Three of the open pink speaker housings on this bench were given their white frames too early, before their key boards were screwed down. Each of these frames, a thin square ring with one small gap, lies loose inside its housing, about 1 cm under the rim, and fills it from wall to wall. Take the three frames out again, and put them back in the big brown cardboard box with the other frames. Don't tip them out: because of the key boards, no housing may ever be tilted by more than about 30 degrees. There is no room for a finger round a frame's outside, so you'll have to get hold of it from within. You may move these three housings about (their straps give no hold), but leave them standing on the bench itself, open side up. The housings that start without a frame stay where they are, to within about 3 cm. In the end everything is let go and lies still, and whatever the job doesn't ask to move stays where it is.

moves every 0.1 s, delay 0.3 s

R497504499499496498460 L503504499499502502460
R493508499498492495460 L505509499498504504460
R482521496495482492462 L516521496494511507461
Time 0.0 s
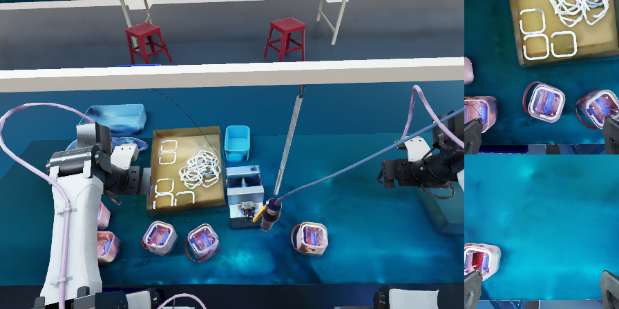C547 R609638350501589546600500498090 L431638350500588547600500499090

R471531494493472488481 L524530494491517510481
R461541491491462487491 L534539491489524512490
R456544490491457486500 L538544490488527512500
R453546490492454487500 L540547489488529512500
R452547491493452489500 L541547490487530511500
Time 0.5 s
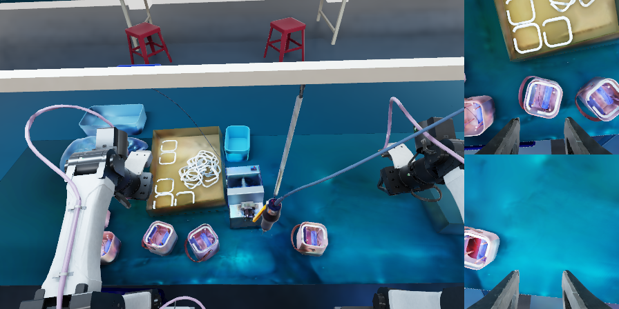C547 R600647348497593537598495521032 L439648349502593537598505482033

R452549491493451491500 L541549492487531509500
R451551492492451493500 L541552492486531508500
R453550491492453496500 L539550491486530506500
R456547491493456498500 L537546491487529504500
R463538491494463500500 L530538492489524503500
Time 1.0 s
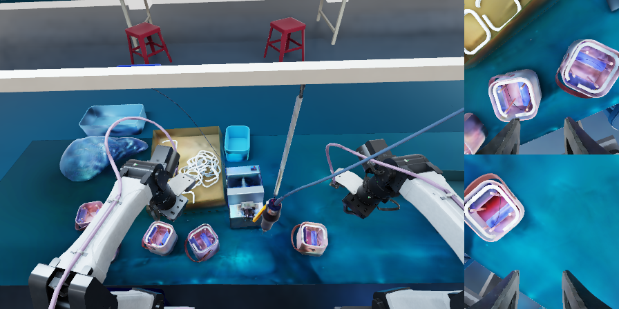C547 R580668344491598519566491575032 L458668343502598518581509442032

R467532490494469502500 L525532491490520502500
R477522491495478502500 L517522491492514501500
R484516490495485502500 L511515491493510500500
R491509491496491501500 L505508492495506500500
R494506491496494501500 L502505492495504500500
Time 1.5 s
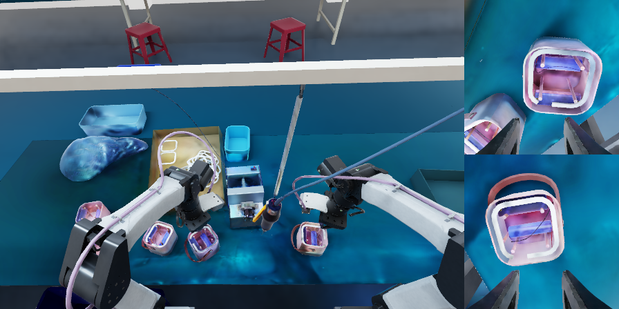C547 R566683342489599506527497596032 L470684341500600504560503420032

R496505491496496501500 L501504491496503501500
R497505490496496501500 L500504491495502501500
R498505490495497501500 L500504491495502501500
R498505489495497501500 L500504491495502501500
R498503491496498501500 L499503491496501501500
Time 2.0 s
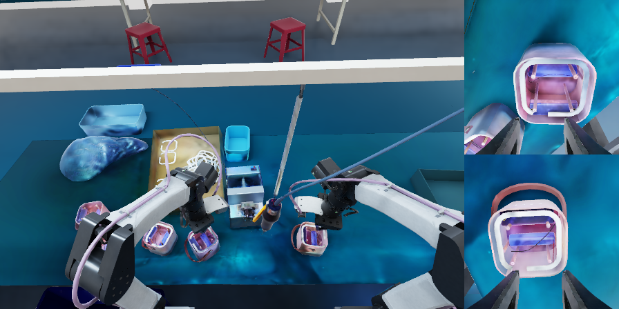C547 R565684342488599506522496597032 L472685341501600504557503418032

R499502493497498500500 L499501492497501501500
R500501495 L498500494
R501501497 L499500497
R501500498
hold
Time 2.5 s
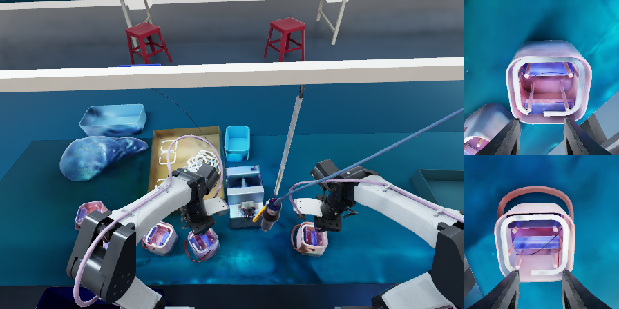C547 R564685341486599504519499598032 L472686339500600500556500417032

hold
hold
hold
hold
R499505503502500501500 L501506502501500499500
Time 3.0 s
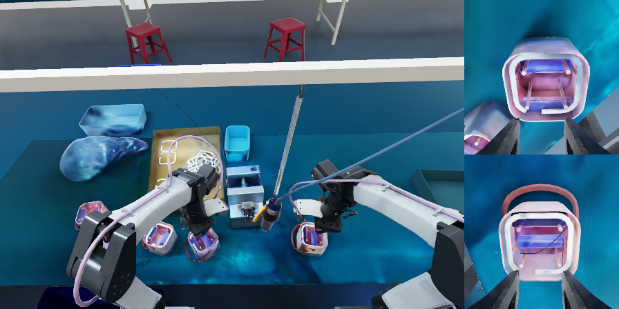C547 R564685340487599502519500598032 L471686339500600500556500417032

R498512504 L503512503502499499500
R497520504503499501500 L504519503
R497525504503499501500 L505523505503499498500
R496526505503499501500 L505525506503499498500
R497526506503499501500 L504526507503499498500
R497522507504499502500 L504522507503499499500
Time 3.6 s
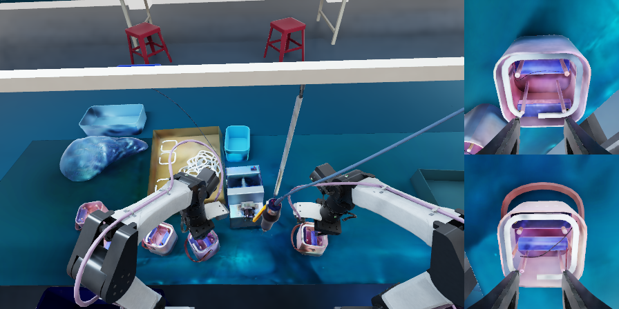C547 R564691339487599501518501598032 L471691337499600499555499417032

R498519506503499502500 L504519507503499499500
R498513506503500501500 L504513507503499499500
R498509506 L503509506502498499500
R498505505 L502505506502498499500
R499503504 L502502505
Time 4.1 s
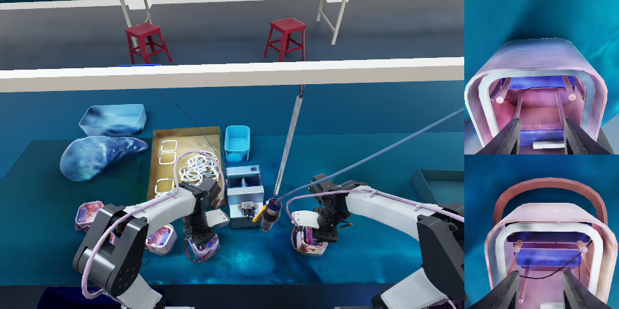C547 R564699338487599500517502598032 L471700337499600498555499416032

R499502504 L501501504
R499501503 L501501504
R500501502 L501501504
R500501502 L501501504
R500501502 L501501503
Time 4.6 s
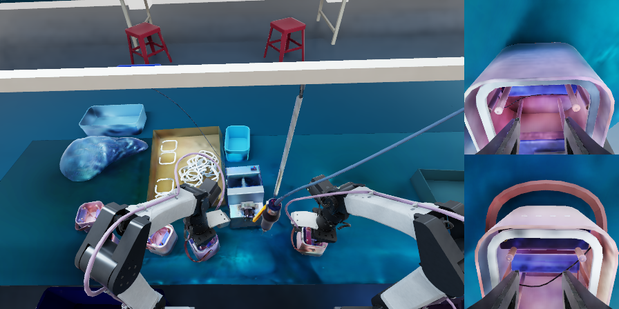C547 R564700339487599501517501598032 L472700337500600498555499416032

R500500502 L500501502
R500500502
hold
hold
hold
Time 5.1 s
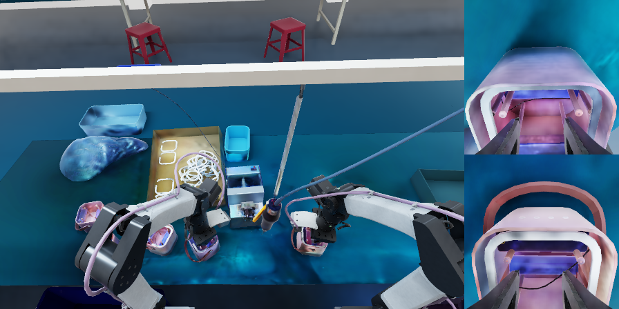C547 R564701339487599502517500598032 L472700338500600500556500417032

hold
R501500500500500500527 L500500500500500500527
R501500500500500500527 L500500500500500500527
R501500500500500500513 L500500500500500500515
hold
hold
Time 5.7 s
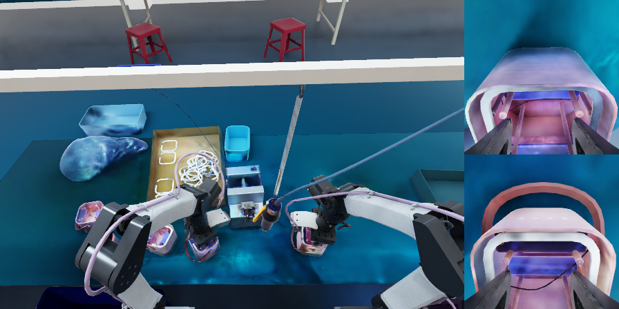C547 R564701339486599503517500598058 L472701338500600500556500417058

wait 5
R500498499 L500498500
R500496499 L500496500
R500490499 L500491500
R500485499 L500485500
R500478500 L500478500
R499472502 L500472501
R499473503 L500472501
R499477503 L500473501
R499484502 L501479501
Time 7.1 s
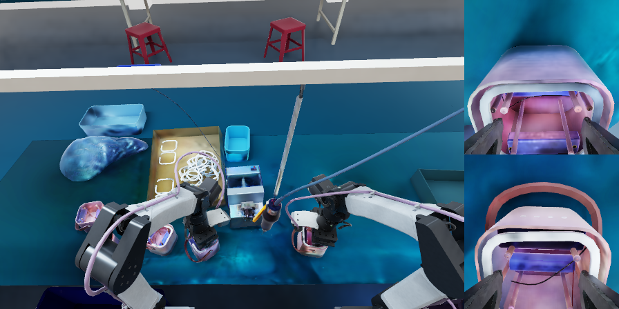C547 R564698338487599501517501598058 L472698338499600498556499417058

R498488502 L501484501
R497490504 L501487502
R497490506 L501487503
R497490507503500501500 L502487503503500499500
R496490507503500502500 L502487504503500499500
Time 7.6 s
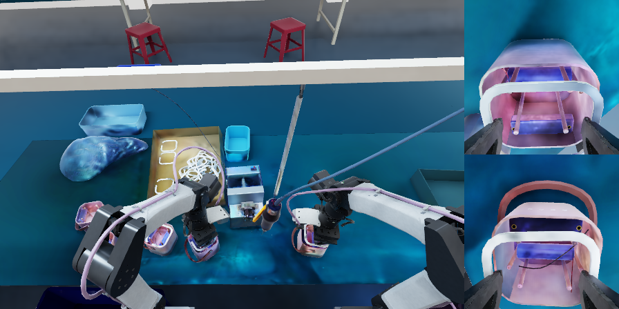C547 R564694337488599500517502598058 L472695337499600497556498417058

R497491507503500501500 L502489504503500499500
R498495504 L500493503
R499498501 L499498500
hold
hold
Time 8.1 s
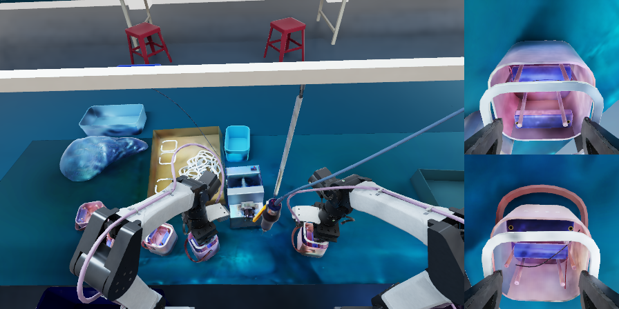C547 R564692339487599502517500598058 L472692338500600499556499417058

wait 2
R500501497503501501500 L496500506500504500500
R500501493507503501500 L492500511500507500500
R495503477513505502500 L481500526500513500500
R489507463517506502500 L472502538499516500500
R470511457519506502500 L462506550498520501500
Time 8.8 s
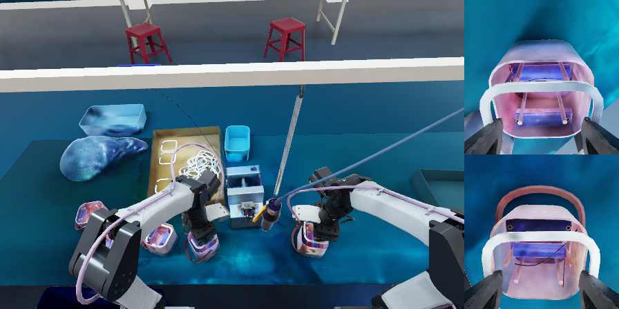C547 R564691339486599505518497598058 L471691339500600500555500416058

R455513460520508502500 L457508555497523501500
R439516470517508502500 L455508557496525501500
R434518476513510502500 L454508558496526501500
R430520487508511501500 L455510556496526501500
R423516493506510502500 L455513553496526500500
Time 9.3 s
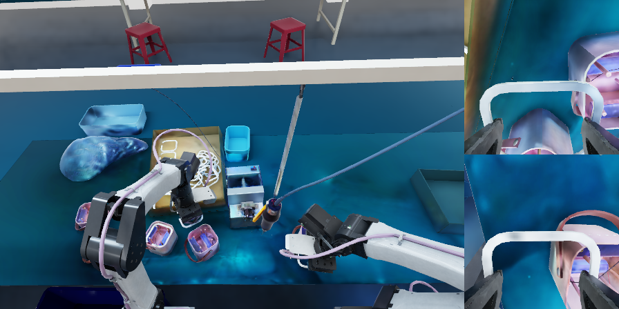C547 R550694317485596523510478597058 L457690360501600501542501409058

R418512501501508504500 L457521546496524500500
R420512503497505503500 L459528540496522500500
R430513511491502501500 L468538526496519500500
R438515513486499500500 L476544517496515500500
R454519517484498499500 L486544507496511500500
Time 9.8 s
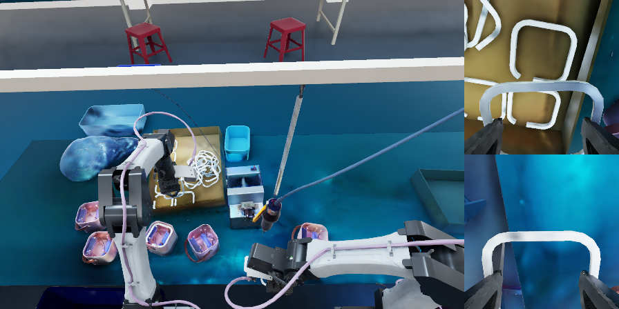C547 R520701313490596526513475596058 L438692386500600504521504402058

R466523521484497498500 L492542506498507500500
R482529516487497498500 L496534503499505499500
R489532510490497498500 L498530498497503499500
R497529501493497498500 L499526495496502499500
R498524499496497498500 L499524494496502499500
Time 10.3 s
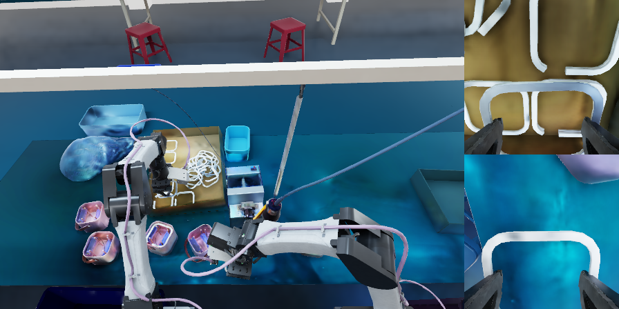C547 R498705323486598513515489598058 L432702391500600502510502401058

R498516498497497499500 L500522494495502499500
R497512500 L500521493495502499500
R497511500 L499520493495501499500
R498511500 L500519493495501499500
R498512499 L500517494496501499500
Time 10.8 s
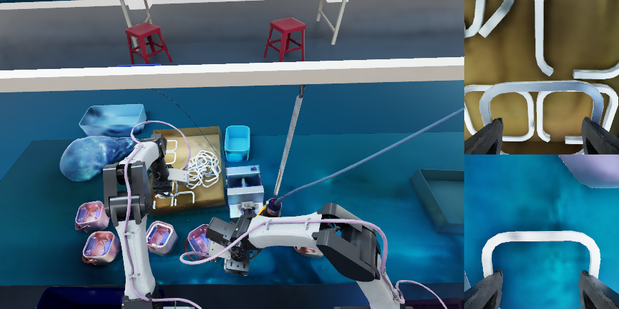C547 R499710324489599508513493599058 L432704392500600503509503400058

R498512499 L500512495497501499500
R498510500 L500505498
R498506500
R498501501
hold
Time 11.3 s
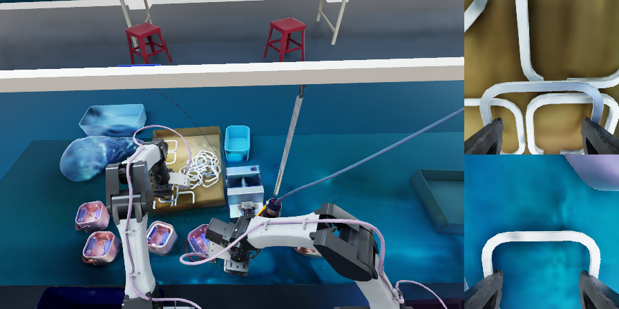C547 R499713323490599507512495599058 L432709390501600498508498400058

hold
hold
hold
hold
R500500500500501500474 L500499500500500500468
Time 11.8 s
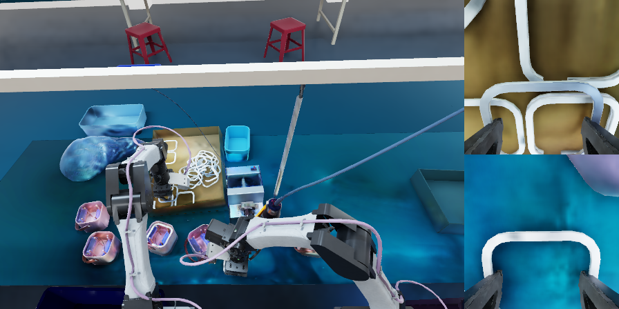C547 R498713323489599506511495599058 L432709390501600498508498400058

R500500500500501500474 L500499500500500500468
R501500500500501500486 L500499500500500500482
hold
hold
hold
hold
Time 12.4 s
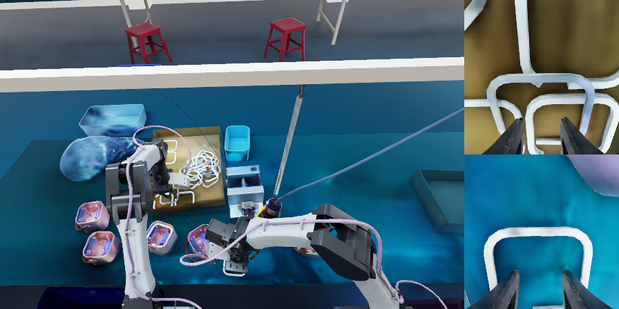C547 R498713323489599506511495599032 L432709390501600498508498400027

hold
R502500499 L500499499
R504494498500501499500 L501492497
R506488497500502498500 L502486495499500500500
R515474488500505498500 L508470488
R523461480500509498500 L515455482501500500500
R540454469500513499500 L528445468504501500500
R553456460500515498500 L539443455506502500500
R570467464499516496500 L548457442504503499500
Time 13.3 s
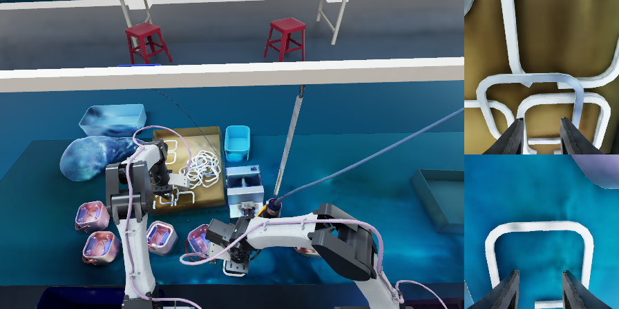C547 R500710322490599506516496599032 L432707387501600495508495400027

R578474472498518494500 L549471439504502499500
R583478483498519494500 L545486436503501499500
R584478488497519494500 L543492437504500499500
R584477497497521494500 L543494439505499499500
R584478502496523493500 L544495441506498499500
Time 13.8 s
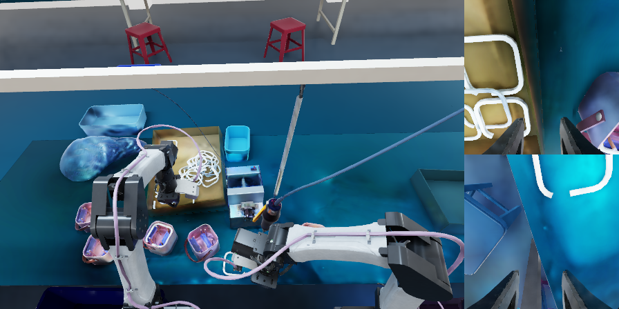C547 R524695307492600505533498595032 L448692363501600497501497400027

R575479511495524493500 L546498442506497499500
R567481517494525493500 L547501443505496499500
R551485520494522493500 L550505447505495499500
R539488519494518494500 L553508450504495499500
R523488514496510497500 L555511460503495499500
